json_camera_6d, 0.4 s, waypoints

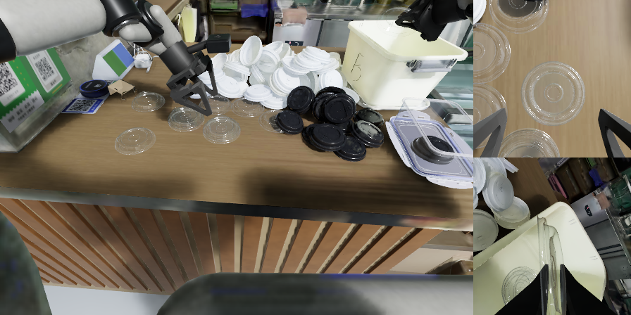R 394 -328 556, -26 -30 92, 50 -85 -14, 10. L -60 -128 526, 53 65 55, -8 69 -72, 84. Base. Camera 373, 1 -70 -72
{"right": {"position": [0.394, -0.328, 0.556], "rotation": [-0.825, -0.427, -0.371, 0.504, -0.853, -0.139], "gripper": 0.010}, "left": {"position": [-0.060, -0.128, 0.526], "rotation": [0.847, -0.334, -0.414, -0.083, 0.686, -0.722], "gripper": 0.084}, "base": [0.000, 0.000, 0.000]}

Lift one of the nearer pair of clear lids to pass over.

{"right": {"position": [0.411, -0.334, 0.563], "rotation": [-0.809, -0.486, -0.331, 0.548, -0.827, -0.124], "gripper": 0.009}, "left": {"position": [-0.062, -0.118, 0.536], "rotation": [0.852, -0.331, -0.405, -0.072, 0.692, -0.718], "gripper": 0.083}, "base": [0.000, 0.000, 0.000]}
